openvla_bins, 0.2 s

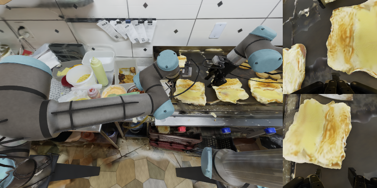R 403 -70 694, -23 53 82, 5 -83 56, 55. L 205 -88 707, 35 12 93, -11 99 -9, 0. Camera 594, 0 -55 -83

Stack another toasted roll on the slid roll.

131 145 117 127 144 131 160 128 141 124 132 119 134 0
